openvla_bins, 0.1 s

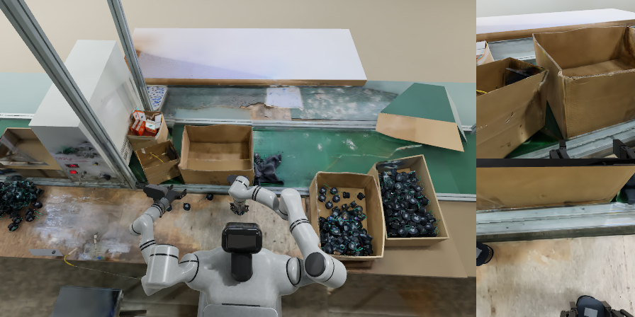R 8 266 1353, 0 47 88, 100 7 -4, 36. L -300 154 1337, 24 -33 91, 95 27 -15, 66. Camera 1323, 0 -53 -85

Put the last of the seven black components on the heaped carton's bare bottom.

128 129 129 128 128 128 0 128 128 128 128 128 128 255
